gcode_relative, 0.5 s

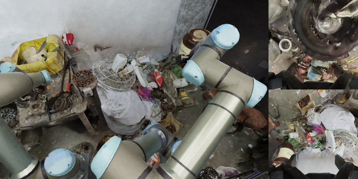R 375 -338 414, 48 2 -88, 0 100 2, 88. L 557 617 17, 25 -2 -97, 35 94 7, 86. Camera -161 -45 1002, 56 -3 -83, -6 -100 0

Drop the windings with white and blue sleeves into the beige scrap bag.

T2 G91 G1 X-0.4 Y-0.2 Z1.9 A0.0 B-0.2 C0.0 S28.7
